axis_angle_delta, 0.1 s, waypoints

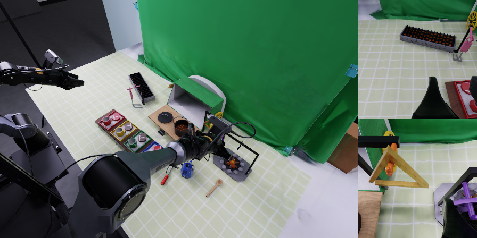R 508 -255 108, 72 4 -70, 5 -100 0, 13. L 251 305 216, 83 3 -56, 3 -100 0, 44. Camera 125 -444 698, 45 48 -75, 74 -68 0

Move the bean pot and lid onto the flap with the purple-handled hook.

right position: -0.2 0.0 -0.5; rotation: -0.23 0.97 -0.09 0.2; gripper: 0.0
left position: 0.1 0.1 -0.3; rotation: 0.14 0.56 -0.82 1.1; gripper: 4.4
